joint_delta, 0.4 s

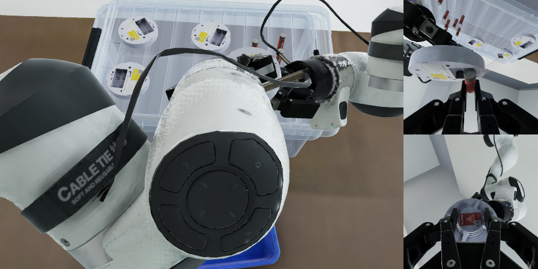R joints 6 2 10 -127 100 60 66, 340 -28 452, -51 73 44, -78 -62 12, 45. L joints -3 -44 -45 -116 5 121 110, 334 14 504, 77 1 -64, -24 93 -27, 13. Camera 1 13 910, 50 4 -87, 7 -100 -1

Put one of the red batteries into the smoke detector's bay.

R500500500501501499501460 L498498494498502501492487
